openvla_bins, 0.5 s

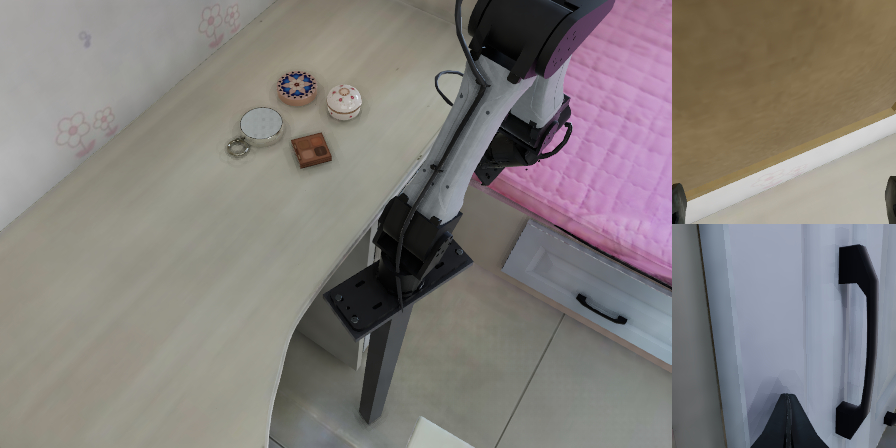R 209 -126 999, -40 -6 91, 61 73 31, 0. L -529 -14 481, -48 -31 82, 83 -46 30, 98. Camera 946, 0 -53 -85

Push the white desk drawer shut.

161 133 91 128 127 128 108 128 128 128 128 128 128 255
